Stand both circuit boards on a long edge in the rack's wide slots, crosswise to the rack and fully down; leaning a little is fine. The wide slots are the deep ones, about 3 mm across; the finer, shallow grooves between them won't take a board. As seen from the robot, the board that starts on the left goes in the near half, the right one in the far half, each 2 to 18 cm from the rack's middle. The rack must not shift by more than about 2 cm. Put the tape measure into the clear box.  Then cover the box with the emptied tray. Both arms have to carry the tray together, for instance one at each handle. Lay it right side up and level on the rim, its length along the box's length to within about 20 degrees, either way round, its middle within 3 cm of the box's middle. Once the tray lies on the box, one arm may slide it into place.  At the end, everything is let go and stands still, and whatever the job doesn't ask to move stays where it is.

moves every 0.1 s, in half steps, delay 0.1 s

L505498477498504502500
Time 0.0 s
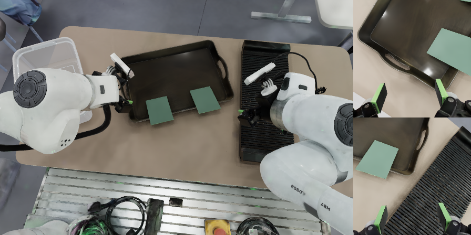C568 R558662328485584551581481555084e597552202 L454668338524588542578509438083e394554224

L511496456498508504500
L518492426497514506500
L518492409495516507500
L524490389493520509500
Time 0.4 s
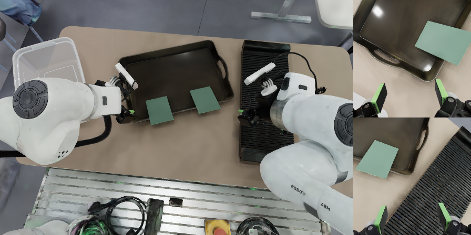C568 R558662328485584551581481555084e597552202 L458667325523590537571510431083e389555215

L527488380493522511500
L530490372493524511500
L530490376493522509500
L528490376491522509500
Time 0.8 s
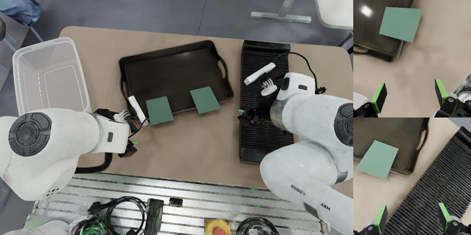C568 R558662328485584551581481555084e597552202 L464665299522593529557512419083e378560201

L528488376491522511500
L530488374493522511500
L530490374493522511500
L528492376493522511500
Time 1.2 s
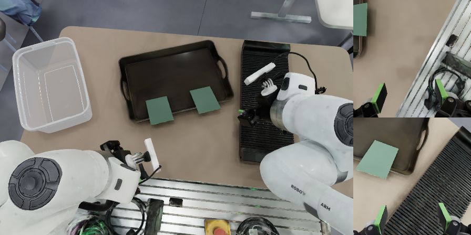C568 R558662328485584551581481555084e597552202 L470663272518596521540512409083e366565195

L528490378491524511500
L530492376491524511500
L530496376491522511500
L530512378493524511500
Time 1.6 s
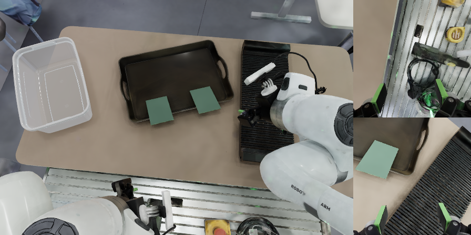C568 R558662328485584551581481555084e597552202 L476662246513598512522509403083e361566198

L531528380491526513500
L525562401489526513500
L523586421489528513500
L517598454493524509500
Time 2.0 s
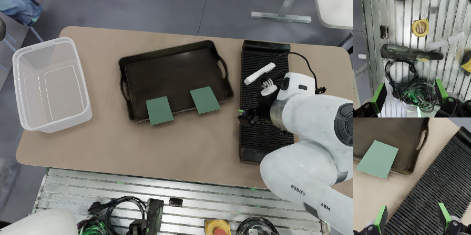C568 R558662328485584551581481555084e597552202 L481674225505600504500504400083e369561206

L512590468495518507500
L506566483496512504500
L506552485496510504500
L505524493
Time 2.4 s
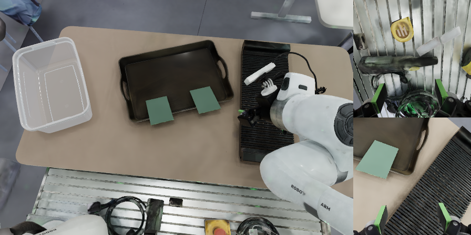C568 R558662328485584551581481555084e597552202 L482689219500600500489500401083e385556212

L504506500
L502496504
hold
hold
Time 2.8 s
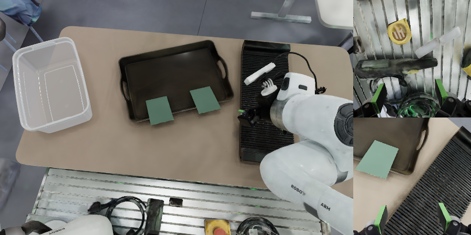C568 R558662328485584551581481555084e597552202 L483690219500600500489500401083e389555213

hold
L514512502
L527522505
L549540508500502500500
L560548511500506500500
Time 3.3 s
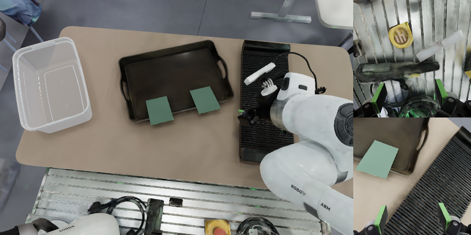C568 R558662328485584551581481555084e597552202 L487694220500600500488500401083e397555217

L564550511
L561546509500504500500
L549534508
L537528506
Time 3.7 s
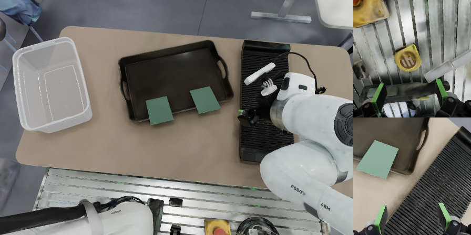C568 R558662328485584551581481555084e597552202 L499704222500600500484500401083e415556225

L519514504
L506504501
hold
hold
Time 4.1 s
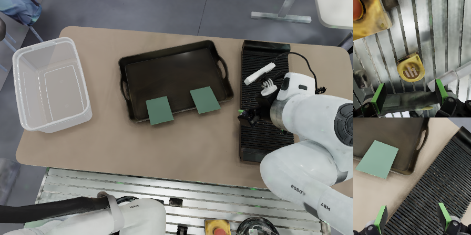C568 R558662328485584551581481555084e597552202 L502705223500600500484500401083e420558229

hold
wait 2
L496512500
L494526501
L494546501500502500495
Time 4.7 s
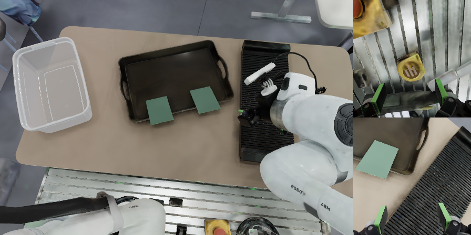C568 R558662328485584551581481555084e597552202 L501707223499600500484500401083e422559230

L496558500500502498495
L500554502500500498494
L502548502
L504534502
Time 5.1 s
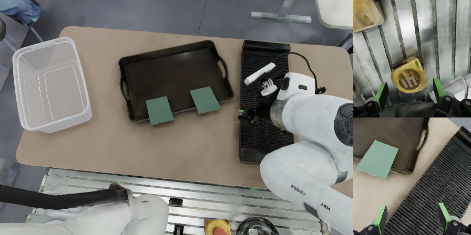C568 R558662328485584551581481555084e597552202 L500718223500600500484500401076e430562234

L504528500
L504514502500500500460
L504506502500500500460
L504500500500500500460
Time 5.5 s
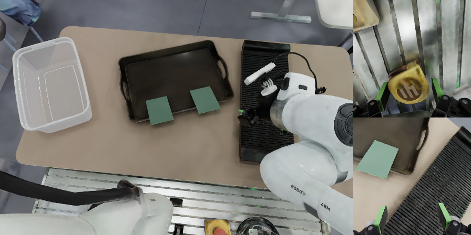C568 R558662328485584551581481555084e597552202 L500722223500600500484500401064e434565236

L500502500500500500460
L500502500500500500460
L500502500500500500460
L500484500
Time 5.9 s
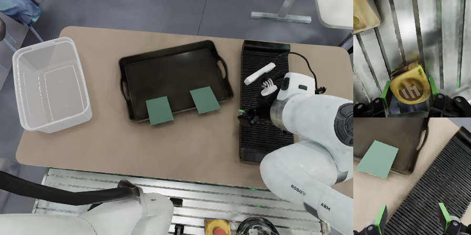C568 R558662328485584551581481555084e597552202 L500721223500600500484500401063e433564235

L500466500
L500436502
L496422502
L496410500
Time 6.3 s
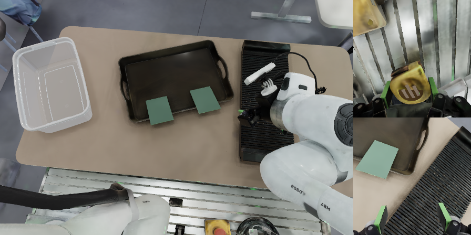C568 R558662328485584551581481555084e597552202 L501711223500600500484500401063e424560231

L496406498
L498422498
L498442500
L500478500
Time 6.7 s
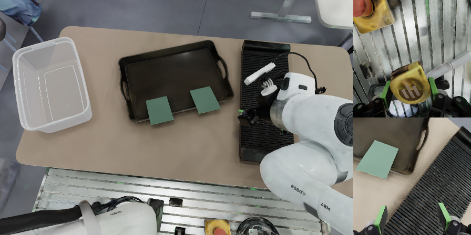C568 R558662328485584551581481555084e597552202 L500695223500600500484501401063e410555222

L500492500
L500500500
hold
hold
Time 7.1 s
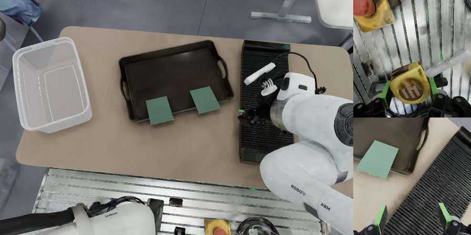C568 R558662328485584551581481555084e597552202 L500694223500600500484500401063e407555220

L498478504500494500490
L493456509500488500490
L486424516500480500490
L480410516500474500490
L471396527500466500490
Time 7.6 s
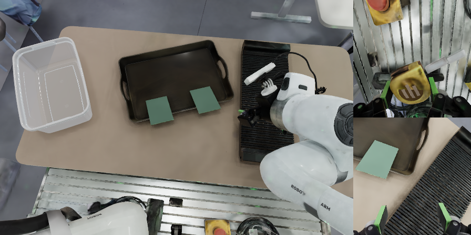C568 R558662328485584551581481555084e597552202 L498681226501600500499500400063e396555214

L464388536500460502490
L450394554500456502490
L441408567500456502490
L431436580500456500490
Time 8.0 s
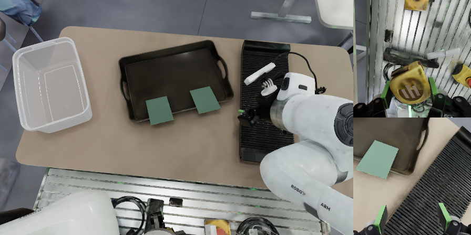C568 R558662328485584551581481555084e597552202 L489659237500600500531500405063e379558205

L425452587500456500490
L418476594500458500490
L416486596500462502490
L416496596500464502490
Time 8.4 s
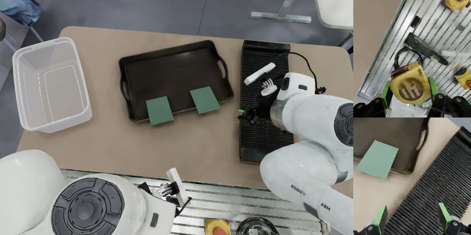C568 R558662328485584551581481555084e597552202 L472652256500600499559499419063e371563197

L417498598502464502490
L417498598502462500490
L416500596502462500490
L416498596500464500490
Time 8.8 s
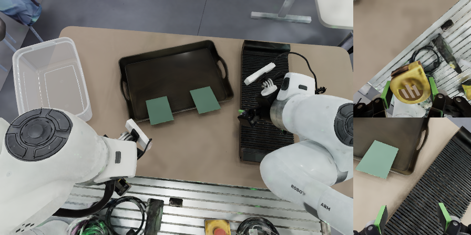C568 R558662328485584551581481555084e597552202 L455652276501600500580499439063e373564193

L419498598500464502490
L419498600500464502490
L421498600502464502490
L419498598500464502490
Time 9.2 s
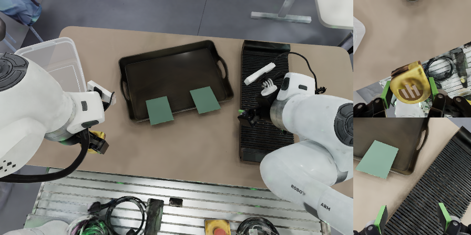C568 R558662328485584551581481555084e597552202 L438652297501600500593499464063e380561195

L419498600500464502490
L421498602500464502490
L421498600500464502490
L417498598500462502490
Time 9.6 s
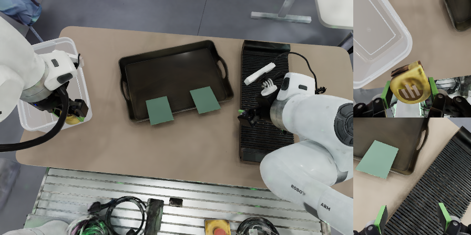C568 R558662328485584551581481555084e597552202 L420652317500600500600500491063e387557206

L419496600500462502490
L421498598500464502490
L421496598500464500490
L429496587500470500490
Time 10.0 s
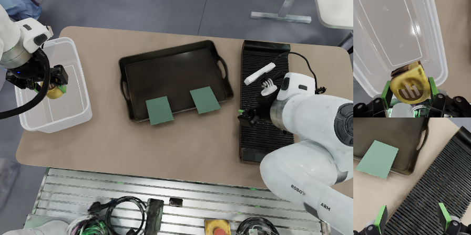C568 R558662328485584551581481555084e597552202 L403652338500600500598500520063e391554222

L440496575500474500490
L460498553498478500490
L465496542498484500490
L482496520500492500490
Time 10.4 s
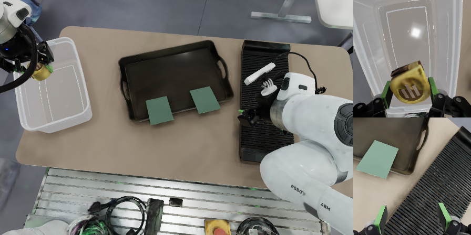C568 R558662328485584551581481555084e597552202 L393652350500600500594500535063e392554233

L495496507
L504498496
hold
hold
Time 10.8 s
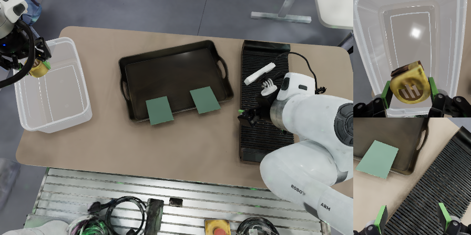C568 R558662328485584551581481555084e597552202 L392651351500600500593500536063e393555236

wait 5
L500522500
L500544500
L502578502
L502594504
L502606504
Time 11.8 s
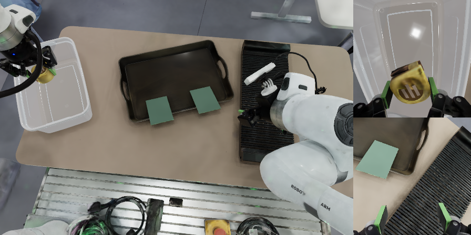C568 R558662328485584551581481555084e597552202 L392665351500600500593500536063e393555240

L502608504
L500586504
L500562502
L498532502
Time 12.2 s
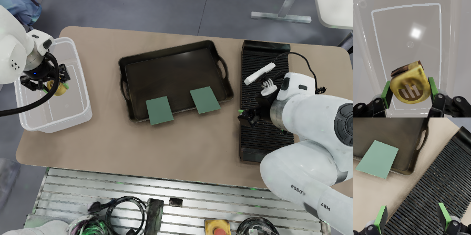C568 R558662328485584551581481555084e597552202 L393684351500600500593500536063e395557248

L498522502
L498512502
L500506502
hold
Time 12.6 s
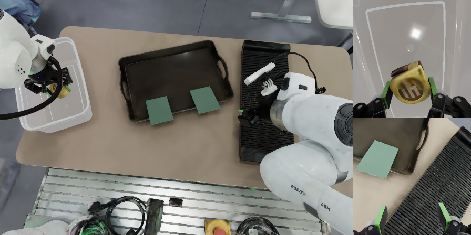C568 R558662328485584551581481555084e597552202 L393687351500600500593500536063e395558251

hold
R498500500496506504500 L500500500500502500514
R494500501493514507500 L500500500500502500514
R488500501487522512493 L500500500500500500514
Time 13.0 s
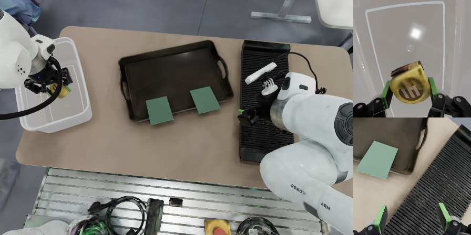C568 R557662328485585550584485552084e597552202 L393687351500600500593500536068e395558250

R486500504485526514493 L500500500500500500510
R486500504482530520489 L500482500
R484500504481536524494 L500464500
R480500504479534527489 L500436498
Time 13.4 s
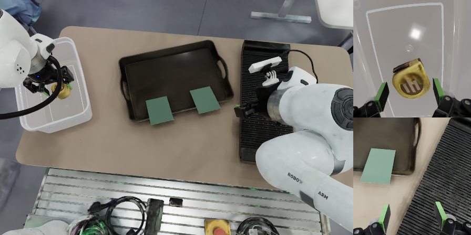C568 R555662328483589543595503531071e596552204 L393683351501600501593499536078e394557248

R480502504479534527494 L498424498
R480504504479534531489 L498412498
R480502502479532531494 L498406498
R480502502482532532488 L498402496
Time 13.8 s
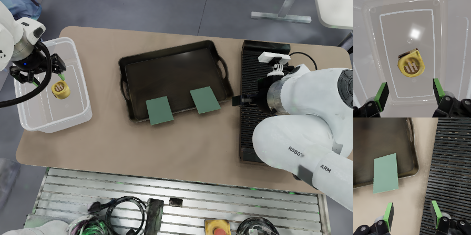C568 R551662329474590535596527503060e596552207 L393665351501600501593499536078e393555240

R480502504482532534493 L498404496
R478506504484530536489 L498414498498500502505
R478506504484530538494 L500420500498500502505
R479506506484530540490 L500438500
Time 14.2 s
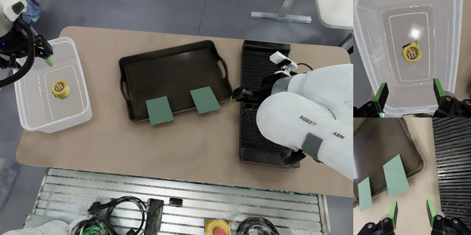C568 R547663330457584532581552472046e596553211 L393644351500600501593499536083e392554234

R479508506484530540494 L498452498
R479514508487530542491 L498480498
R477520509489530542494 L498496498
R479536508494524533494 L498504498
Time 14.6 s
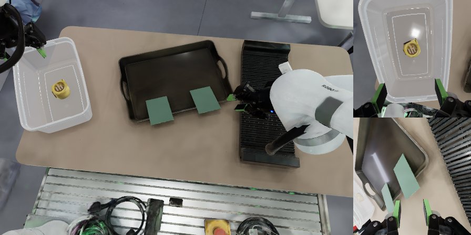C568 R543666331442574534556567451036e595553216 L393640351500600500593500536083e392554233

R481550510497516525500
R485550510498510514500
R491540509499506510500
R495514507
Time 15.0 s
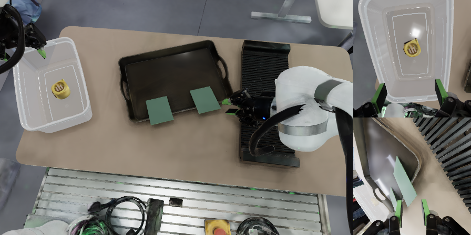C568 R541676332437568538543571445034e592555224 L393640351500600500593500536083e392554233

R496502502
R498496502
hold
hold
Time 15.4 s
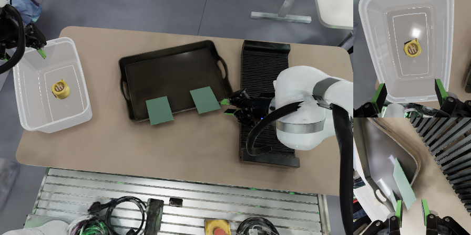C568 R540677332437567538543572445034e591556226 L393640351500600500593500536083e392554233

hold
R492506503
R485514508
R474528519
R467536526
R470530522
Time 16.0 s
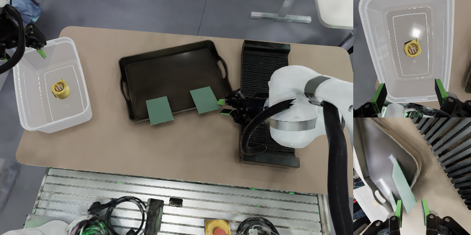C568 R536681335436567538542572445034e588557230 L393640351500600500593500536083e392554233

R480520516
R491506509502502500466
R498502504502500500466
R500502500502500498469
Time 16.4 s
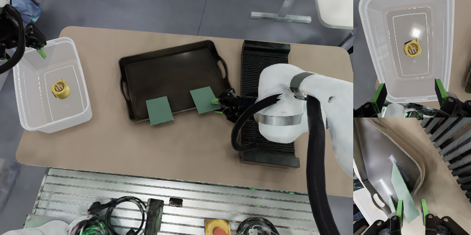C568 R533684337436567539542572445022e586559234 L393640351500600500593500536083e392554233

R500500500500500500478
R500500500500500500486
R500506498498500498487
R498498502498500498487
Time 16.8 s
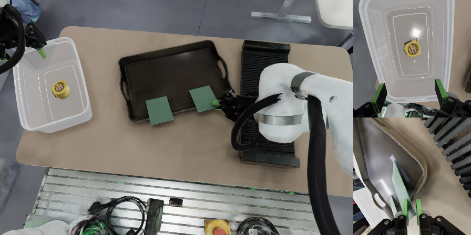C568 R533683337436566539542572445013e586559234 L393640351500600500593500536083e392554233

R497490506498500498487
R491476513
R490466517
R486458522500500500489
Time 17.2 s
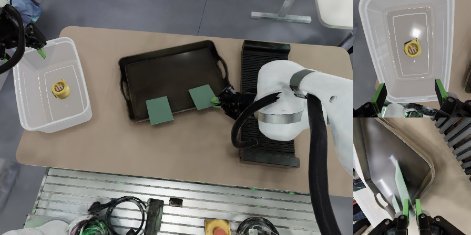C568 R531678340436567539542572445009e586558233 L393640351500600500593500536083e392554233

R486458522500500498491
R488452519500500498494
R492448515
R497450508
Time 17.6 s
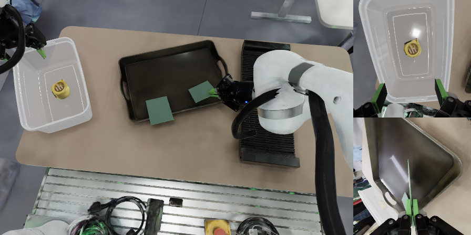C568 R529669343437567539543572445002e587557230 L393640351500600500593500536083e392554233

R500454504
R502478500
R502492500
hold
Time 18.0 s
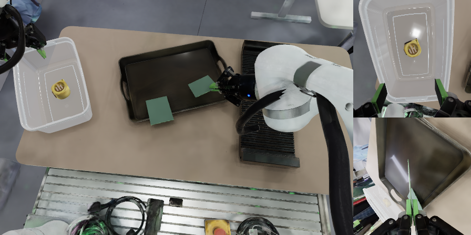C568 R529664344437567538543572445002e589556227 L393640351500600500593500536083e392554233

R500496502
R500494502
R500494502
R500496502
hold
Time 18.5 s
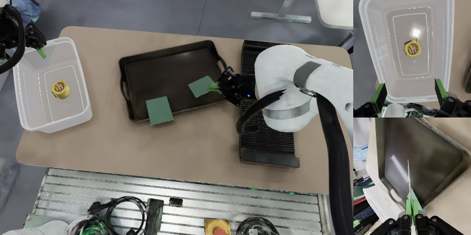C568 R529664344437567539543572445002e589556227 L393640351500600500593500536083e392554233

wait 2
R506494503497506494498
R511488505496510486498
R511480505496514480498
R510480501494518479498
